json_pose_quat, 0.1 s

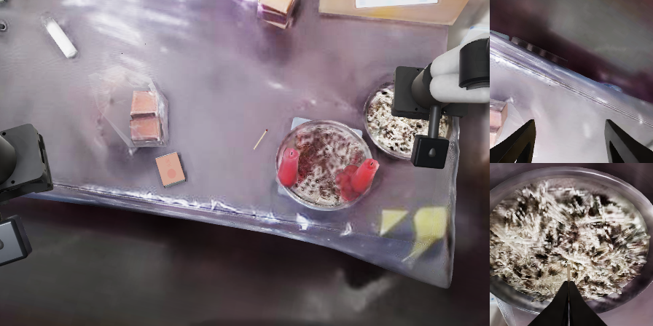R 534 -175 43, 18 -1 -98, 9 100 0, 1. L 356 351 172, 0 0 -100, -33 94 0, 51. Camera 182 84 739, 35 0 -94, 1 -100 0
{"right": {"position": [0.534, -0.175, 0.043], "rotation": [0.092, 0.044, 0.995, -0.002], "gripper": 0.001}, "left": {"position": [0.356, 0.351, 0.172], "rotation": [0.001, -0.168, 0.986, 0.000], "gripper": 0.051}}

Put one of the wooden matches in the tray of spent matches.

{"right": {"position": [0.532, -0.175, 0.036], "rotation": [0.089, 0.041, 0.995, -0.002], "gripper": 0.000}}
